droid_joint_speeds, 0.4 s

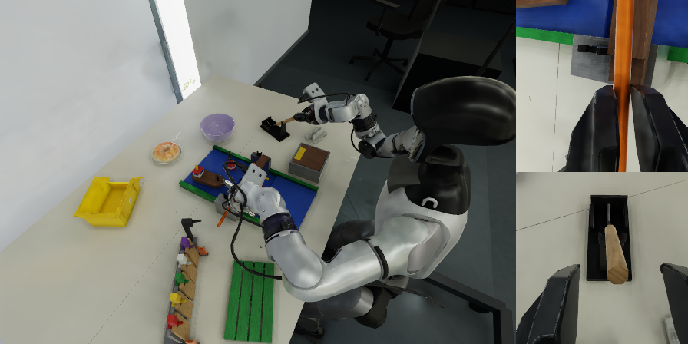R joints -39 -31 -23 -18 91 80 -78, 359 -261 152, 79 -30 -53, -34 -94 1, 42. L joints -80 62 -65 -3 -21 40 -44, 388 119 114, 47 -32 -82, -88 -9 -46, 8. Camera 143 435 701, 31 -56 -77, -88 -48 0

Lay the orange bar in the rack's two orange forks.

[0.00, 0.00, 0.00, 0.00, 0.00, 0.00, 0.00, 0.49, 0.37, 0.55, 0.16, -0.49, -0.13, -0.03, 0.37, 1.00]
